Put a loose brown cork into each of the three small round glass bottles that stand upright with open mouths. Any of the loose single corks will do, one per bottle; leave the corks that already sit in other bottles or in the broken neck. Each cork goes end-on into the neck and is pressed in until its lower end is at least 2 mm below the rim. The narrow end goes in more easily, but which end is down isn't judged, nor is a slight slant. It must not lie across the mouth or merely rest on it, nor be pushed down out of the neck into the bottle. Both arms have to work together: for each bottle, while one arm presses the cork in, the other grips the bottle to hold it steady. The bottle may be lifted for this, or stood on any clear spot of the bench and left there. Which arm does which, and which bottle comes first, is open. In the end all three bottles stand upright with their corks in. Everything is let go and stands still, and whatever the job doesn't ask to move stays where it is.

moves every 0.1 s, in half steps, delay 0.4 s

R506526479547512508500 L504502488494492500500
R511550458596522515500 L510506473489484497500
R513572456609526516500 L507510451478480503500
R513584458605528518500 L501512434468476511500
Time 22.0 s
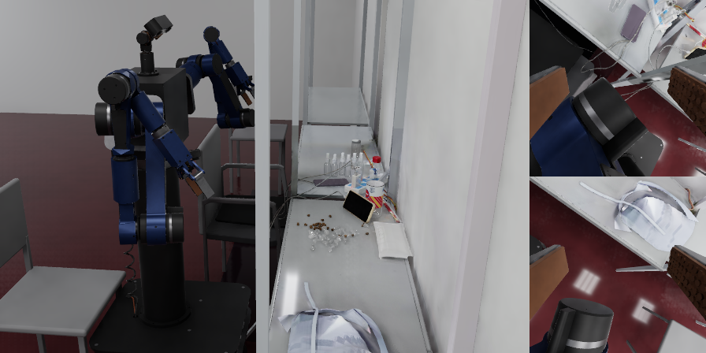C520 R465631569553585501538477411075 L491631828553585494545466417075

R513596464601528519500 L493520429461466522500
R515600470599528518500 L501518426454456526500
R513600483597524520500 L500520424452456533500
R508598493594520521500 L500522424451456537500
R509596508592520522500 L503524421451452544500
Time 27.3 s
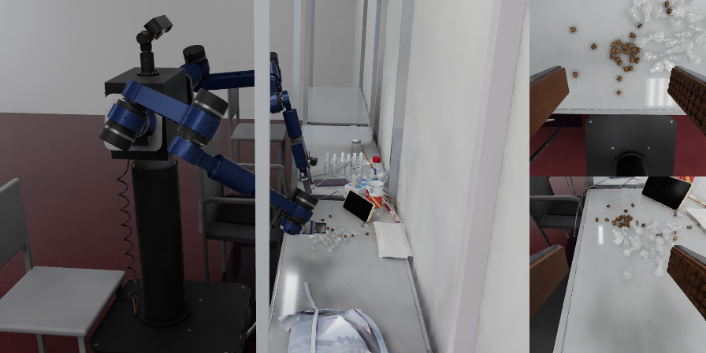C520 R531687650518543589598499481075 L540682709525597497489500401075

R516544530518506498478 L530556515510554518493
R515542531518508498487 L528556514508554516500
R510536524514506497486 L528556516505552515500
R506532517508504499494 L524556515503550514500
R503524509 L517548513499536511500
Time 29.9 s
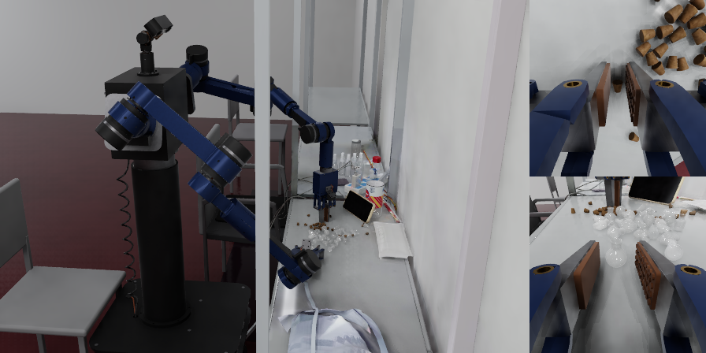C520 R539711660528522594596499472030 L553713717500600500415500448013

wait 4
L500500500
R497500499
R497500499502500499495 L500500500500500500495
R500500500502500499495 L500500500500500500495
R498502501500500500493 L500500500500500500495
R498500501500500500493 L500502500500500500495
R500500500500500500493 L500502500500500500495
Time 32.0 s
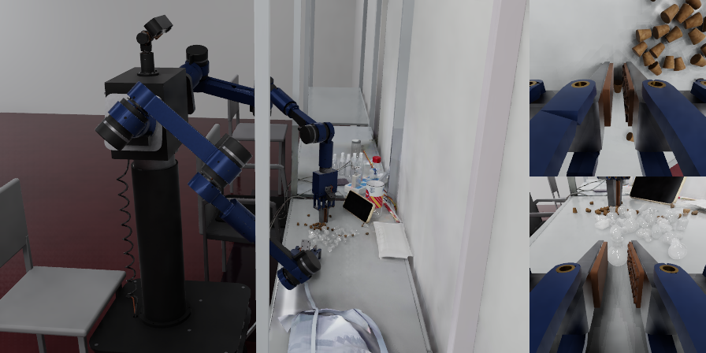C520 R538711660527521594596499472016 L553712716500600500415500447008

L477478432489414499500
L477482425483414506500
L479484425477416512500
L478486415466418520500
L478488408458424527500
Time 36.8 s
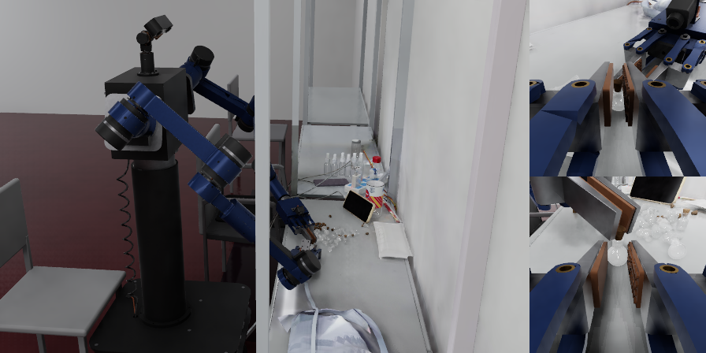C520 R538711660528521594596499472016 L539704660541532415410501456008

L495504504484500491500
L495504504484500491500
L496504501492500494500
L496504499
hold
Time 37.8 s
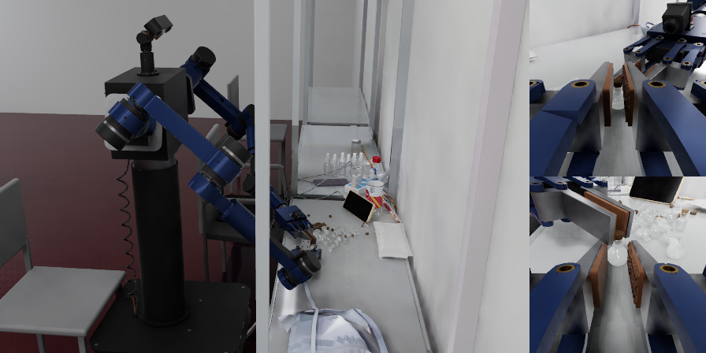C520 R538711660528521594596499472016 L538705660544516412410501456008

L498480501
L499486503497500499495
L499496504497500499495
L499508503498500501494
L501512502498500501495
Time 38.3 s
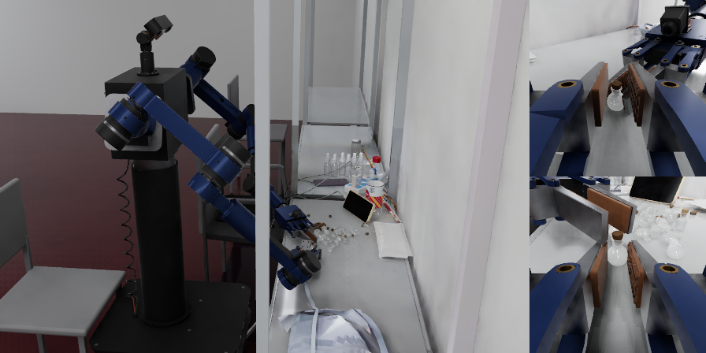C520 R538711660528521594596499472016 L538702660543515411410501456015

L501512502
L500510500
L500506500
hold
hold
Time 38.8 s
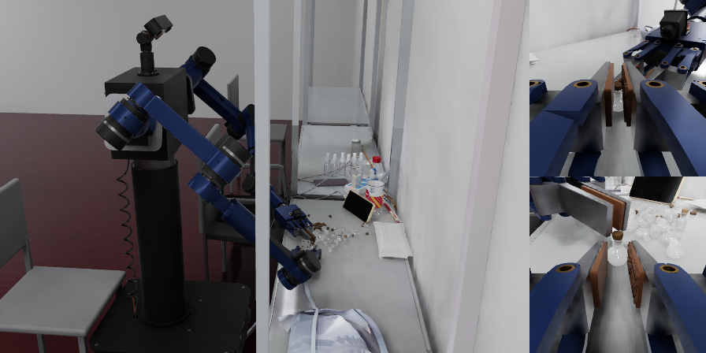C520 R538711660528521594596499472016 L538704661544514411410501456004

hold
L501484504502504506518
L500468506501506510518
R500500500500500500514 L511462507508514531512
R500500500500500500513 L515464508518522555500
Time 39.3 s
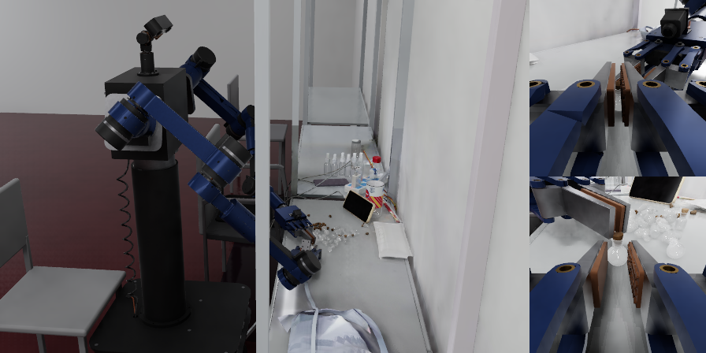C520 R538711660528521594596499472016 L538704661544514411410501456004

R500486500500500500510 L526472527531514555500
R500486500 L515482527527506531500
R501480497 L501476516521506531500
R500486500 L504492526527500531500
R502476499 L510492549541490528500
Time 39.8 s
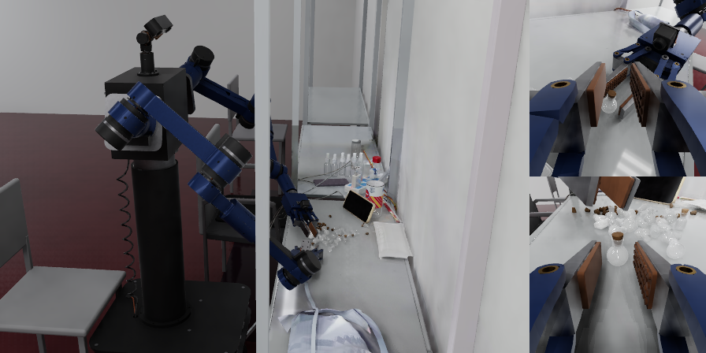C520 R537710661527521594596500472028 L539700664523540411410473465021

R502482499 L510502556540488520500
R504474499 L516496581555482526500
R517472520498500501500 L517500614565470531500
R534474537496500501500 L523496625563460525500
R548486562492500503500 L522508630557456519500
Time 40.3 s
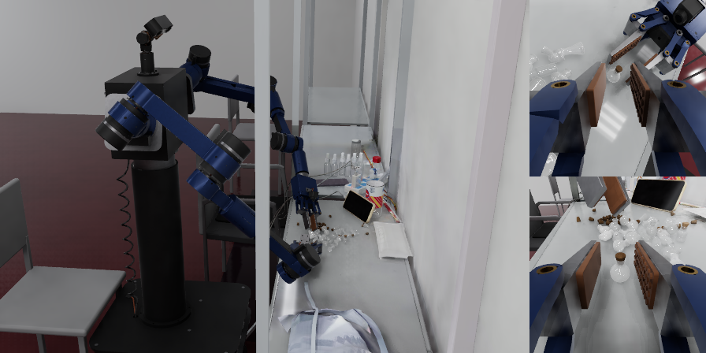C520 R538705661527521594596499473028 L538698672509567426420460454021

R559494577491498503500 L522514628552452516500
R561496581492498501495 L519524626547454514500
R558500578492500501495 L516530623542454511500
R537508553 L514528592532464506500
R517512532 L509526560522476501500
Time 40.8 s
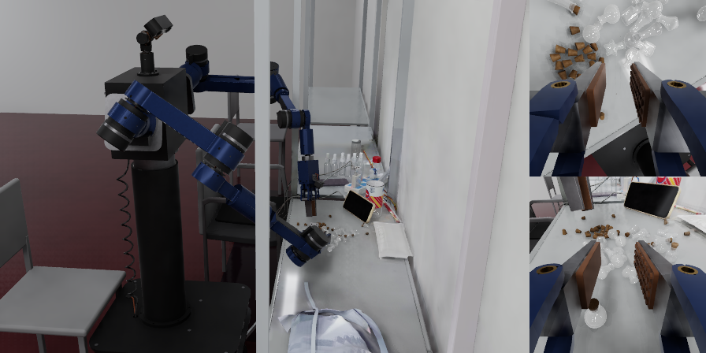C520 R548701671527527592596500472028 L540701707504597478454482413021

R507514515 L508520535513486500500
R502512506 L508516518506494498500
R501508502 L507508508
L506502504
L508500504
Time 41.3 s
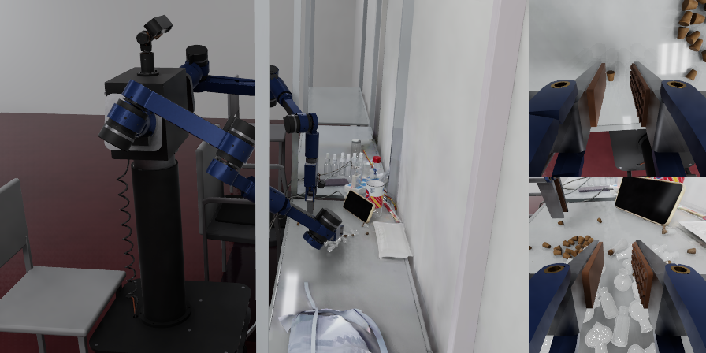C520 R557703683527530591596499472023 L542708728500600504480504402021

L509500503
L509498503
L505500503
hold
hold
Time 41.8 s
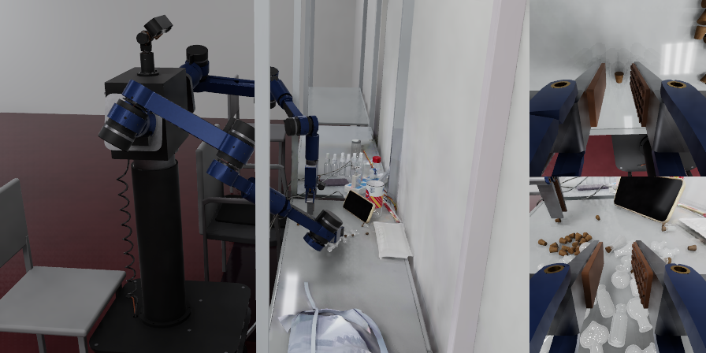C520 R557704683527530591596499472023 L542709729501600505481505402021

hold
R502502499 L500506500500500500495
R503506501 L501512497500502500495
R503508501 L501514497500502500493
R503510501 L499516498500502500500
R503508501 L500512500
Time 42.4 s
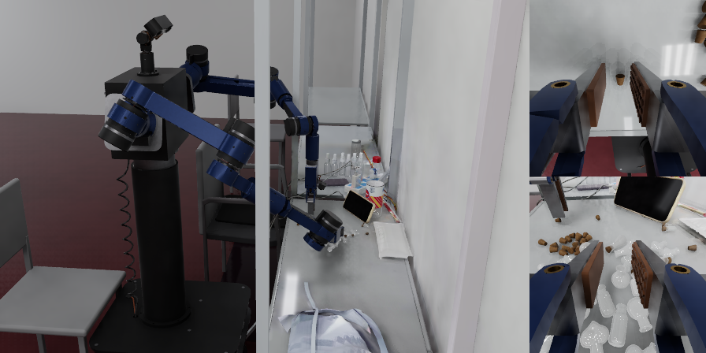C520 R557704683527530591596499472023 L543709729501600505481505402020

R503504501 L500508500
R500502500 L500504500
hold
hold
hold
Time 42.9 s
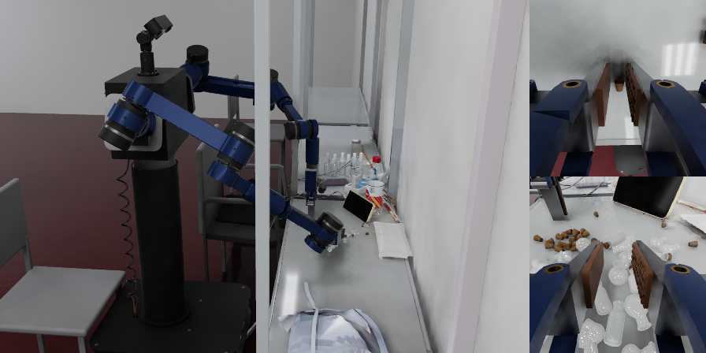C520 R558706683527530591596499472023 L543712729501600505480505402013

R500500500498500501495 L500500500500500500495
R500500500498500501495 L500500500500500500495
R500500500500498500493 L500500500500500500495
R500500500500500500493 L500502500500500500495
R500500500500500500493 L500502500500500500495
R498500501500498500494 L500500500500500500495
R502502499500500500495 L500500500500500500506
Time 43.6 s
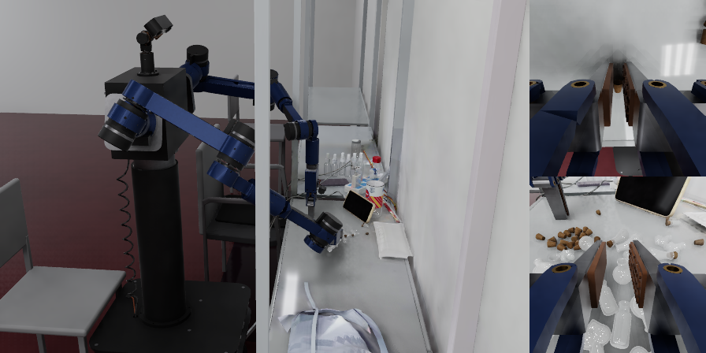C520 R557706683526531591596500472017 L543713728501600504480505402008

R500500500500500500495
R500500500500500500495
R500500500500500500495
R500500500500500500506
R500488500 L499482496498498501500
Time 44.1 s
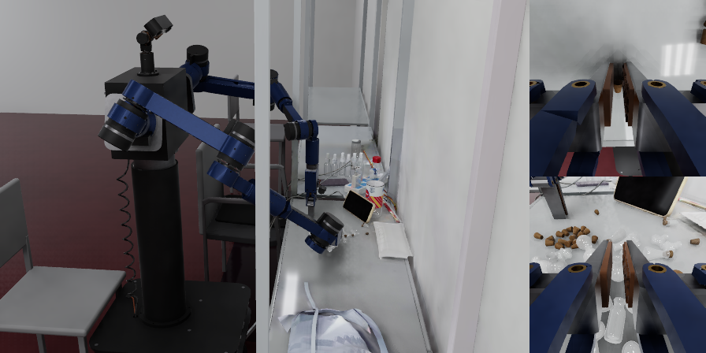C520 R558706683527531591596499472008 L543713728501600504480505402008

R500476500 L497466491496496501500
R501464497 L491460454486480503500
R503458497 L485462423476466504500
R489464480 L478468398469460508500
R475472462 L473472380464456512500
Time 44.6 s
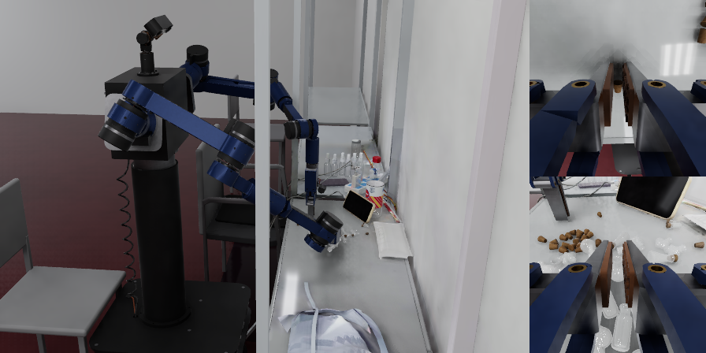C520 R557704684526531592596500473008 L542710728501600503481503402008

R453486427 L472476372458462514500
R434496404 L472480372456470513500
R429502393 L472482372448476513500
R429502393 L472486370439482514500
R439512406 L482484382434488503500
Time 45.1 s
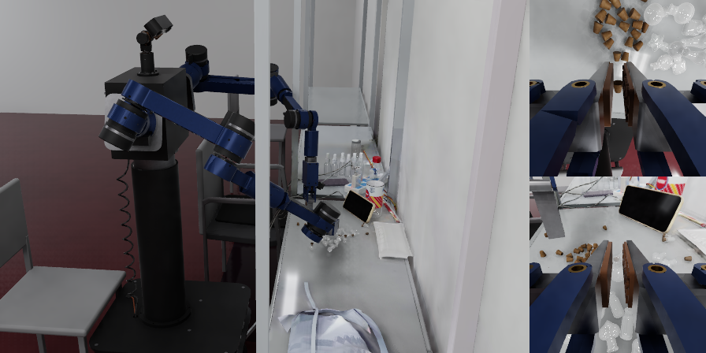C520 R551696677525530592596499474008 L537701699496596471519472406008

R448520420 L486482389429490490500
R471536457 L487486422448502469500
R491550484 L489488447462510449500
R496542499 L484490459480524435500
R498528501 L481498468494530426500
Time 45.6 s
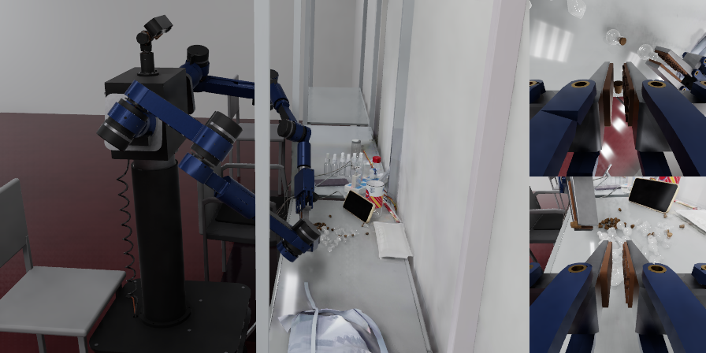C520 R534699650526531591596499472008 L532695663503559419528422444008

R501514502500500500521 L485496475501534422500
R500504500500500500521 L485502482506534422500
R500500500500500500516 L493504485507532420500
L494508489509530419500
R497506499504500499500 L501506491505518439500
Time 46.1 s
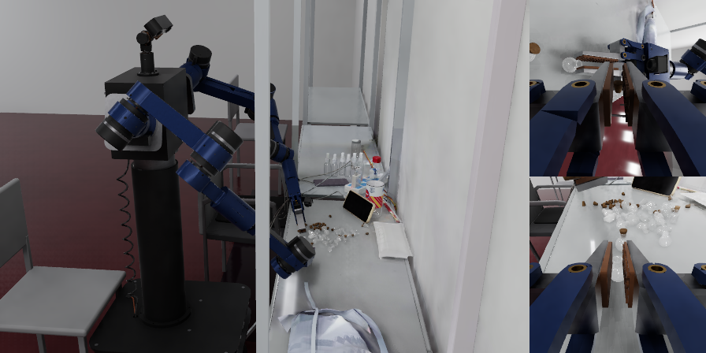C520 R533706650526531591596499472019 L528692653511542410457420457008

R499506498 L504506494505506458500
R499510498504500499500 L507512496507508445500
R499516498509500497500 L517518494507496439500
R497522499514500497500 L518526498504482448500
R497518499510500499500 L511530496504484469500
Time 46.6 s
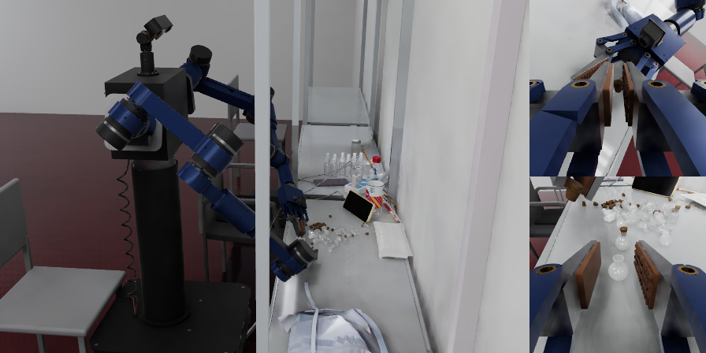C520 R532708649527530592596499472028 L528694651517539410414460467008

R498512501 L504534494504488486500
R500506500502500499495 L507522496503492495500
R500502500500500500495 L500516494
R500500500500500500493 L501506497
R500498500500500500493 L500502500
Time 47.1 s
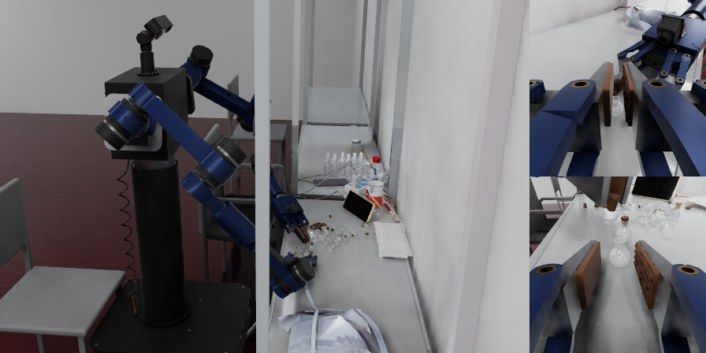C520 R532711649527521594596499473028 L533700650541533415410500457008

R498500501500500500493
R500500500500500500493
R500500500500500500493
R500500500500500500493
R500500500500500500495
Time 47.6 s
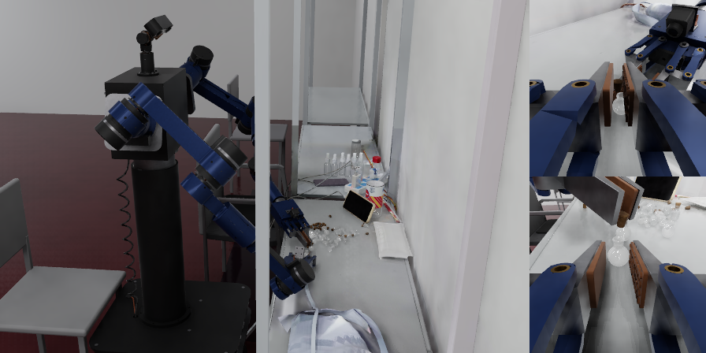C520 R532711649527521594596499473017 L534701649541533415410501456008

R500500500500500500506 L496504499
L493510498
L493510498
L496506499
hold
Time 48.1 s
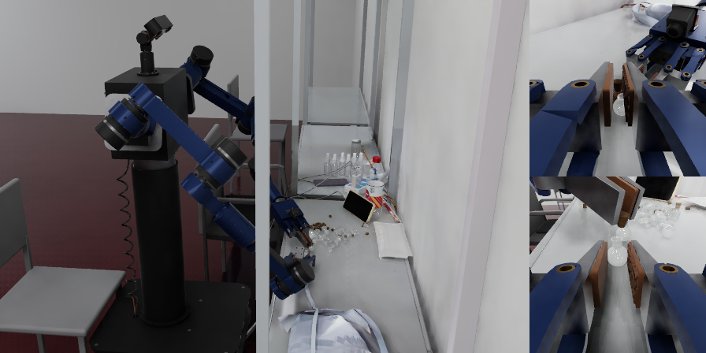C520 R532711649527521594596499473016 L533702649541533415410501456008

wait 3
L503500501
L503500503
hold
L503500501
hold
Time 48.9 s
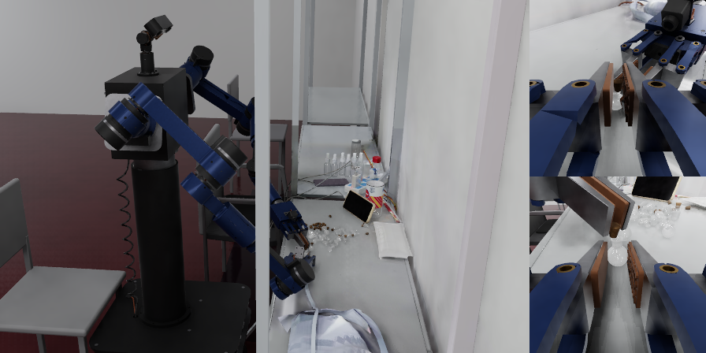C520 R532711649527521594596499473016 L532703649541533415410500457008

hold
hold
hold
hold
L503502501
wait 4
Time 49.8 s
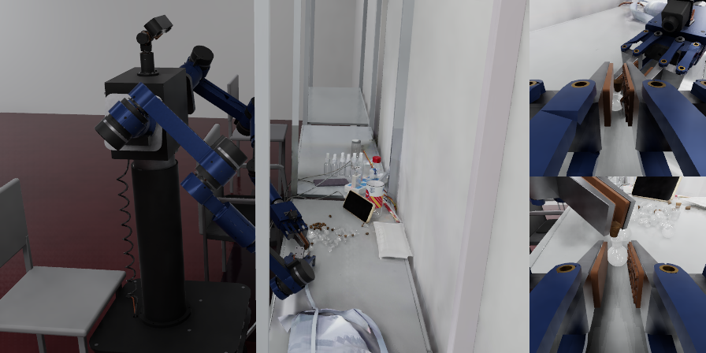C520 R532711649527521594596499473016 L532703649541533415410500457008

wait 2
L500502500
L500504500
L503504501
L502504499
L501504497
hold
L499502498497500497500
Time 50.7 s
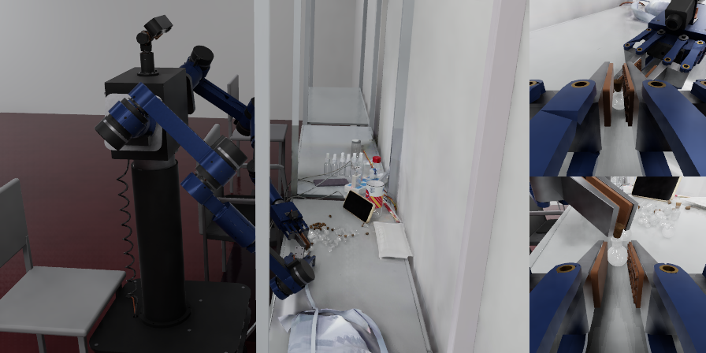C520 R532711649527521594596500473016 L533703649541533415410500457008

L499502498492500496500
L499504503487500494500
L499504503485500492500
L497506503485500492500
L495506504484500491500
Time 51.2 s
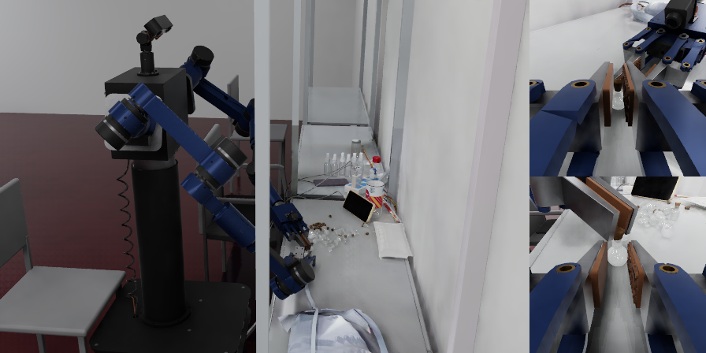C520 R533711649527521594596499472016 L533704649542528414410500457008

L497506503492500494500
L496506501
hold
hold
L500500500502500499514
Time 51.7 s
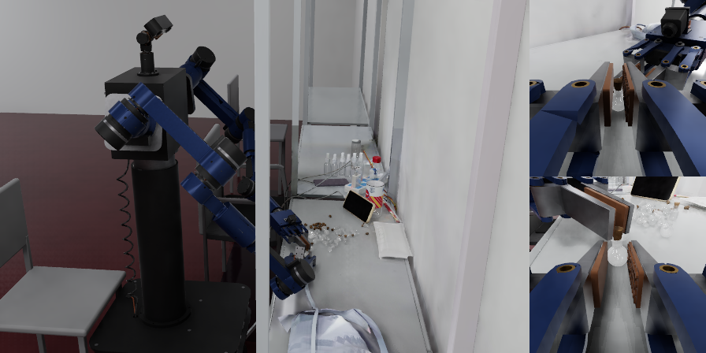C520 R532711649527521594596499473016 L533705649543515411410500456008

L500498500502500499508
L500488500
L500480500497500499500
L499486503497500499495
L497498505499500498495
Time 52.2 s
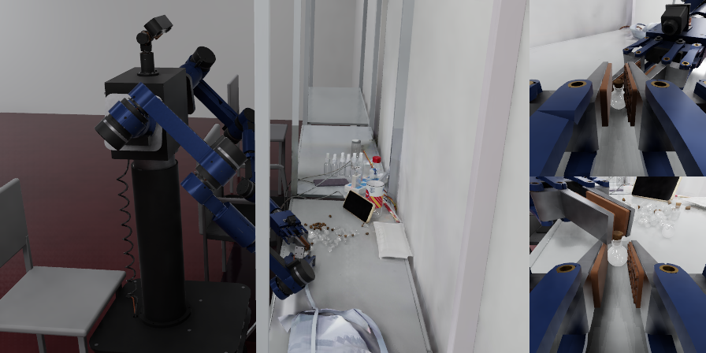C520 R532711649527521594596499473016 L533705650543516411410501456016

L499506503500500500494
L498514501500500500495
L500512500
L498510501
L500506500
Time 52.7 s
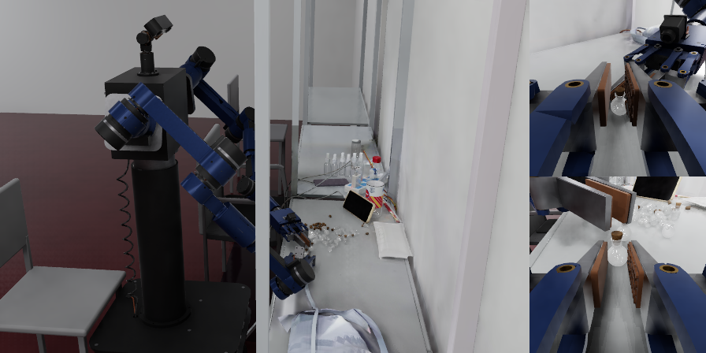C520 R532711649527521594596499473016 L533703650543514411410501456008

L500502500
hold
hold
hold
L503486503499502504518
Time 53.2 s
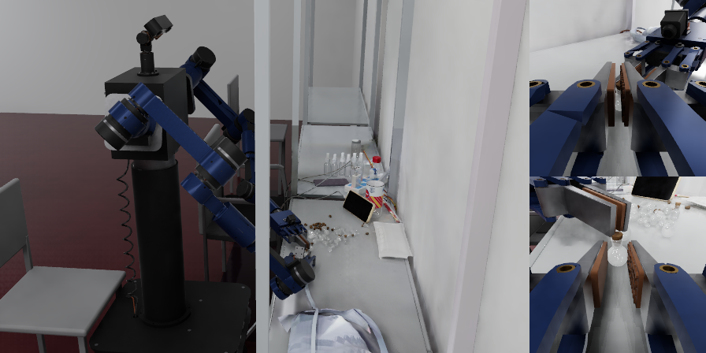C520 R533711649527521594596500473016 L533704650543513411410501456004

L506470506499502509518
R500500500500500500514 L529468505497504528513
R500500500500500500513 L546470499496506546500
R500490500500500500510 L563472504499502555500
R500482500 L565478506502498563500
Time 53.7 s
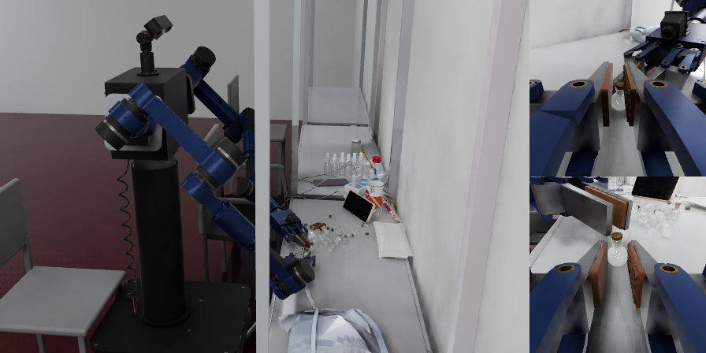C520 R533711649527521594596499473016 L533702651542515411410497457019

R499474498 L563482513505490566500
R500468500 L559486518510484568500
R503468501 L551488527515476569500
R503470503500502500500 L540490531517474564500
R503482501 L523490520510480537500
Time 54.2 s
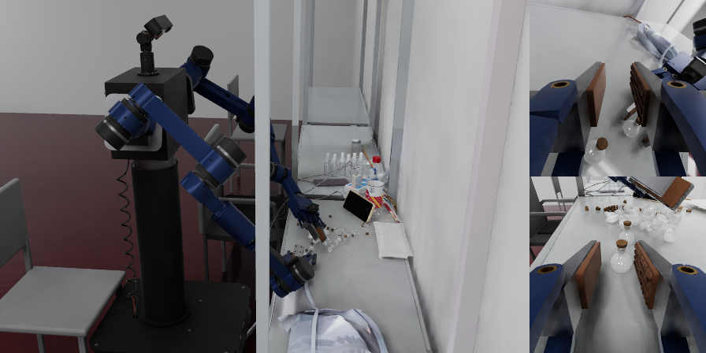C520 R532707650526521594596499473028 L548698653528538412432443454021

R505488515498504501500 L520494529515476531500
R506494517 L511500528516480528500
R505488522500506500500 L518494534520474535500
R513492544498512501500 L519498563526450552500
R515496563496514501500 L522490577530440551500
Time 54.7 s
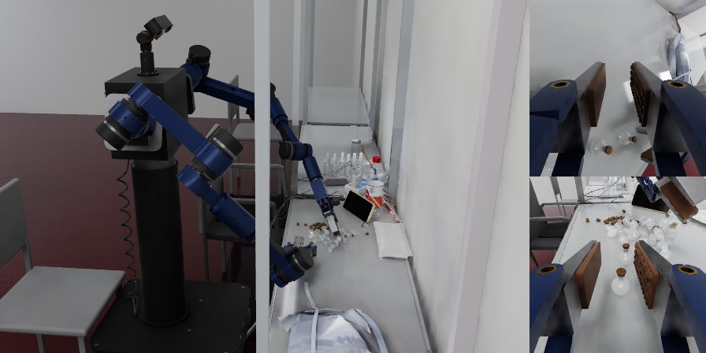C520 R532702652528522593596500471028 L556698661523561424478428435021

R515496569497516503500 L515496590532436544500
R513496571497516503500 L510494594530432540500
R514498573497516503500 L504500600527430537500
R516498573497516503500 L501506605525426536500
R514498573497516503496 L496514613525424532500
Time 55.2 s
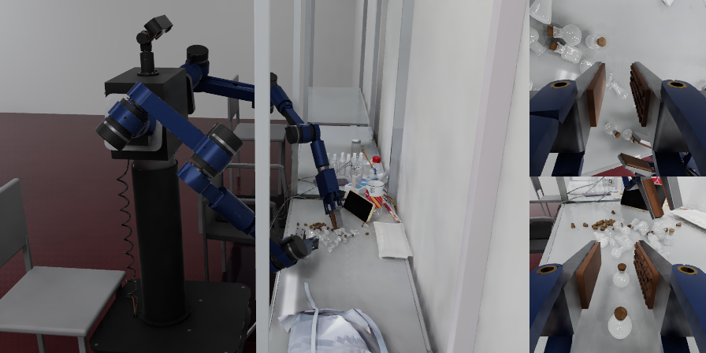C520 R537701662539525589592499460028 L563698680522585453540448425021

R514498573497516503500 L492518614525422530500
R511502564497514503500 L487522614523424526500
R509506554499510503500 L485524613522424522500
R504510532501506502500 L487524582516446516500
R501514516 L488524552511466509500
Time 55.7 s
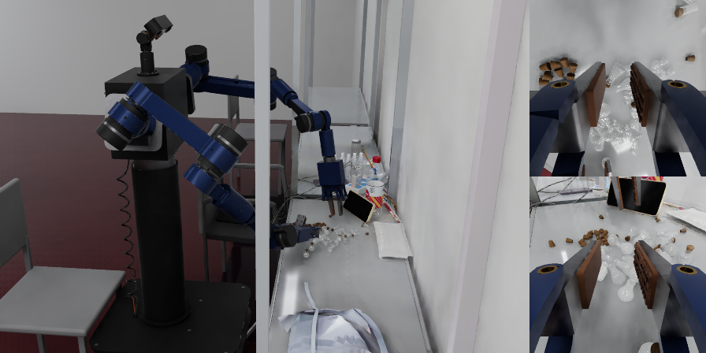C520 R542701682553530579583498445024 L562702713510599492596488476021

R502512506 L490520527506480506500
R501510504498502501500 L493514511501492504500
R501504502 L494506500
L493500498
L495498497
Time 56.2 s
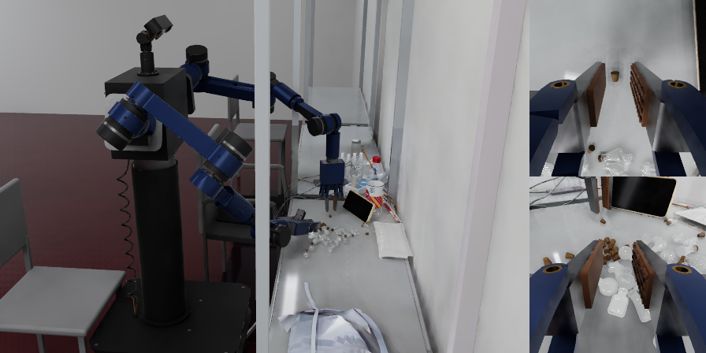C520 R543703689556530577581499442024 L560708730501600506599498515021

L495498497
L495500497
L497500497
hold
hold
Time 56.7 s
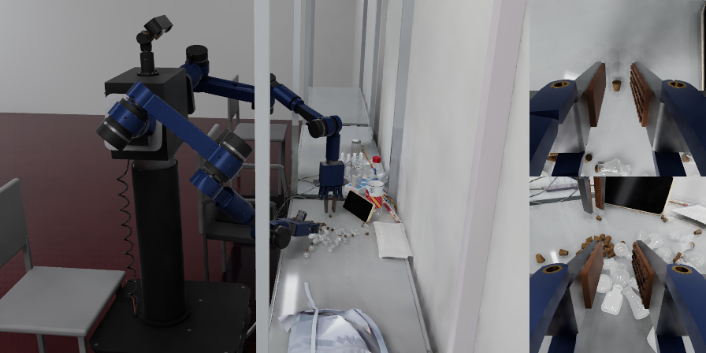C520 R543704689556531576581498441024 L559709731500600507599499516021

hold
R500504500 L499504498501500502495
R502506499 L500506494500498500495
R502506499 L499512492500498500493
R504506499 L501514496
R503506501 L499514498
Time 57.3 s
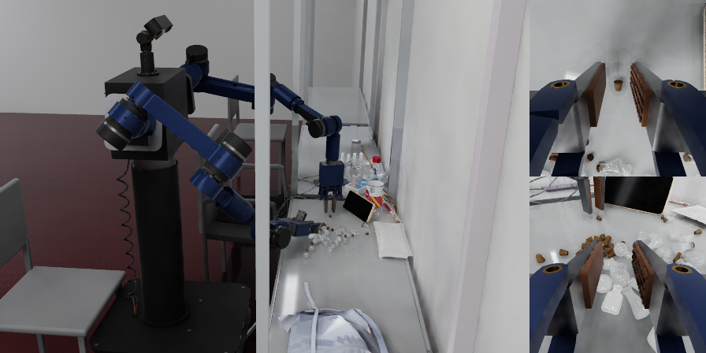C520 R543704689556531576581499441024 L560709731500600506599499516020

R503506501 L499512498
R502504499 L500508500
L500506500
hold
hold
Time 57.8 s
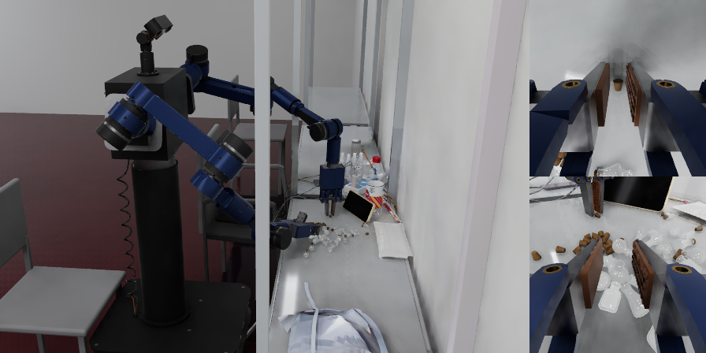C520 R544706689556531576581499441024 L559712729499600506599500516014

hold
hold
hold
L500502500
hold
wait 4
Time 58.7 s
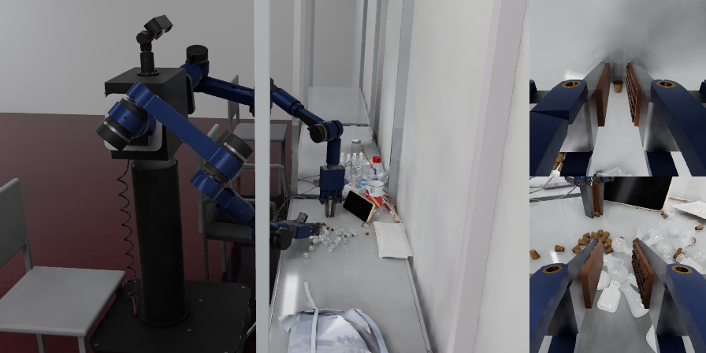C520 R544706689556531576581499441024 L559713729499600507599500516014

hold
R500500500500500500495 L500500500500500500495
R500500500500500500495 L500500500500500500495
R500500500500500500493 L500500500500500500495
R500500500500500500493 L500500500500500500495
R500500500500500500493 L500500500500500500495
R500500500500500500494 L500500500500500500495
R500500500500500500495 L500500500500500500495
R500500500500500500495 L500500500500500500495
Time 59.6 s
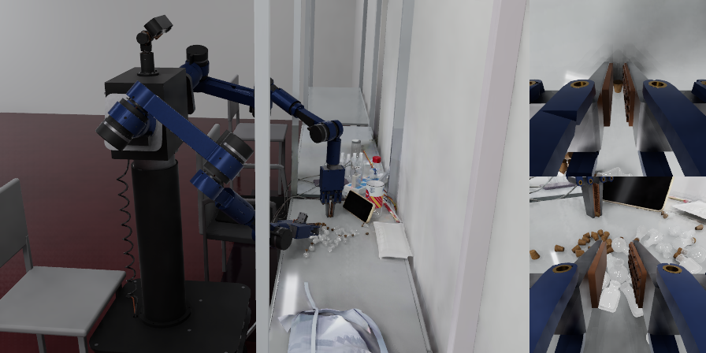C520 R544706689556531576581499441015 L559712729499600506599500516008

R500500500500500500495 L500500500500500500506
R500500500500500500495
R500502500500500500495
R500490500500500500506 L501482496499504498500
R500478500 L499464492499508498500
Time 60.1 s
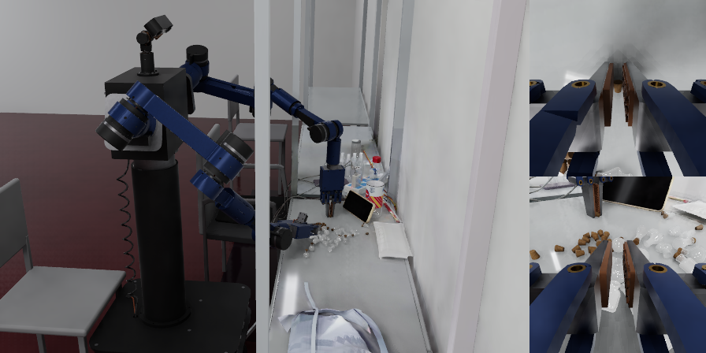C520 R544706689556531576581499441009 L559713729499600506599500516007

R498468501 L503458470497534492500
R499462498 L501462447494558487500
R473472484 L496468430492574482500
R450482470 L494474420491584478500
R434502461 L490478415489588474500
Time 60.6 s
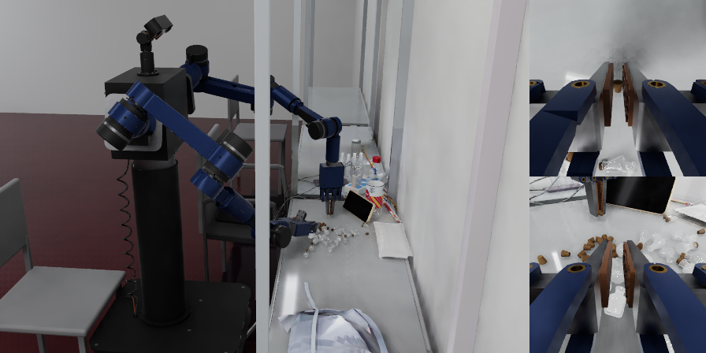C520 R543701690556531577581499441009 L559706725504600505600496498008

R429514456 L490478415487586473500
R454530471 L489484415484584470500
R483544487 L486490414480582466500
R495536497 L477496417473578465500
R498524501 L472500421467574465500
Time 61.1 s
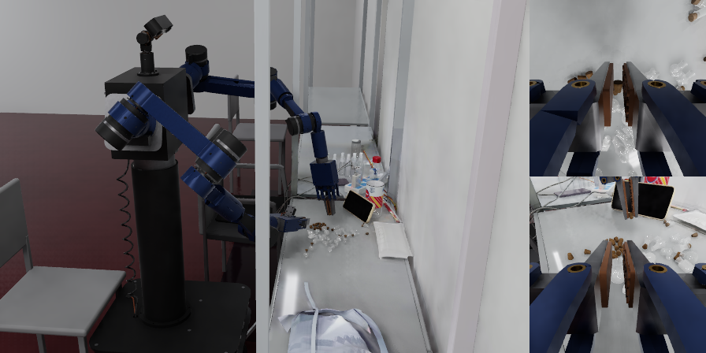C520 R530699683556531577581499442009 L557700704522596485570474433008

R498512501500500500521 L458504432458570463500
R498504501500500500521 L448504439450564464500
R500500500500500500515 L441506469453556459500
L439502489453548453500
R500506500504500499500 L449506504471538457500
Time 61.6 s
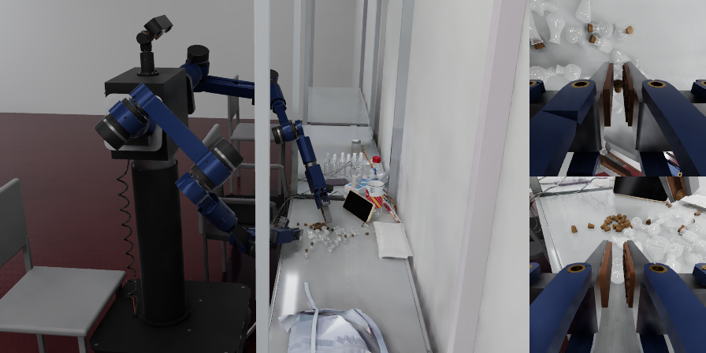C520 R529706680556531576581499441013 L551697679526575439494438422008

R500508500 L471508514490518463500
R497510499505498496500 L466498513488520451500
R497514497508498493500 L460498518492526431500
R497522497510500492500 L460508526499524427500
R496518499507500496500 L468506525502520430500
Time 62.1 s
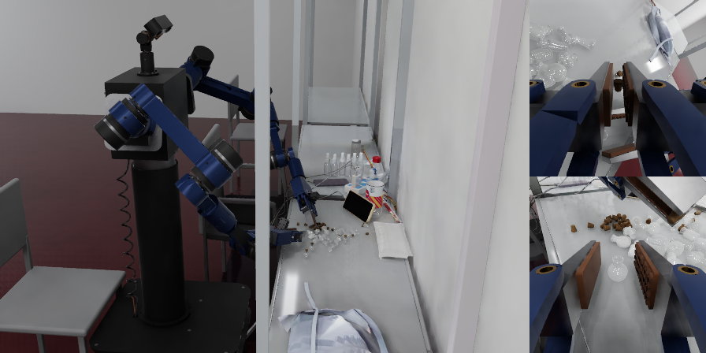C520 R528707680557530577581499441028 L538698675517542411440433457008

R496512499503500497500 L473512526504518431500
R500504500501500497495 L483516512504510454500
R500502500500500500495 L492522503503504476500
R498500501500500500493 L496516495501502489500
R500500500500500500493 L500512494
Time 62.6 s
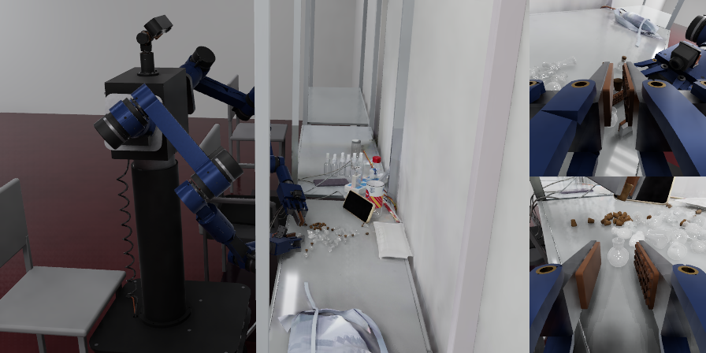C520 R528711679558521579581499441028 L529697680519527406403489478008

R500500500500500500493 L501506496
R500498500500500500493
R500500500500500500493
R500500500500500500495
R500500500500500500495 L502506499
